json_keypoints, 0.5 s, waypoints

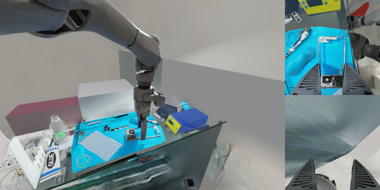R 438 -229 -430, 48 1 -88, -1 -100 -1, 119. L 501 26 37, 0 5 -100, -98 -20 -1, 75. Base. Camera 50 27 436, 91 -1 -41, -1 -100 1
{"right": {"points": [380.8, -229.8, -324.4, 439.0, -159.8, -428.9, 437.8, -298.6, -430.4]}, "left": {"points": [501.2, 20.0, 156.8, 454.0, 17.0, 36.6, 547.5, 35.8, 37.3]}, "base": [0.0, 0.0, 0.000]}

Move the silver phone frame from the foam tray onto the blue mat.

{"right": {"points": [380.7, -229.8, -324.3, 439.0, -159.7, -428.8, 437.9, -298.5, -430.3]}, "left": {"points": [501.2, 22.2, 148.6, 456.2, 20.0, 28.7, 544.2, 37.4, 28.9]}}
